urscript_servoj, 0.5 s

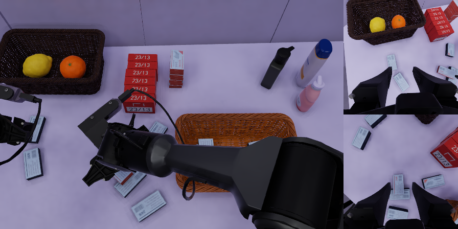R joints 63 123 -86 -15 39 26, 246 110 81, 24 25 -94, 71 -70 -1, 53. L joints 16 83 -36 -45 28 68, 305 321 135, 48 -15 -86, -29 -96 1, 54. Camera 32 -19 685, 47 -1 -88, -1 -100 0
servoj([1.0986, 2.1455, -1.4928, -0.2584, 0.6826, 0.4485]) # right
rq_move(118) # right
servoj([0.2751, 1.4497, -0.6329, -0.7832, 0.4900, 1.1788]) # left
rq_move(118) # left

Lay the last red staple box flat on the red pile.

servoj([1.1171, 2.2017, -1.4932, -0.2526, 0.6562, 0.4347]) # right
rq_move(116) # right
rq_move(117) # left
